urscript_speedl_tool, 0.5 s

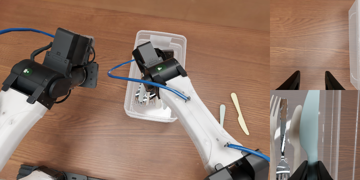R 109 617 229, 30 90 33, 95 -27 -12, 14. L -141 528 233, 7 87 48, 99 0 -15, 32. Camera 754, 0 95 31, 100 0 0

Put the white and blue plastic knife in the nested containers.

speedl(in_tool([-0.021, -0.010, 0.045, 0.01, 0.00, 0.00]), a=5) # right
rq_move(255) # right
speedl(in_tool([0.000, 0.000, 0.000, 0.00, 0.00, 0.00]), a=5) # left
rq_move(168) # left
